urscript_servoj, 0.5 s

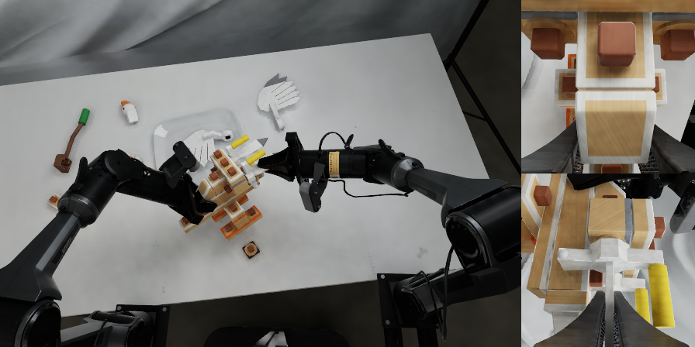R joints 17 96 -40 -75 -59 -36, 281 -20 193, 23 94 -24, 30 17 94, 4. L joints -7 86 -52 -40 61 61, 233 111 154, -3 -58 -82, -82 -45 35, 31. Camera -20 -13 840, 40 1 -92, -11 -99 -6
servoj([0.2938, 1.6749, -0.7010, -1.3075, -1.0316, -0.6205]) # right
rq_move(245) # right
servoj([-0.1271, 1.5017, -0.9125, -0.7011, 1.0713, 1.0702]) # left
rq_move(175) # left

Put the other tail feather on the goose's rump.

servoj([0.2950, 1.6757, -0.7063, -1.3164, -1.0370, -0.6136]) # right
rq_move(191) # right
servoj([-0.1313, 1.5070, -0.9234, -0.6826, 1.0782, 1.0597]) # left
rq_move(255) # left
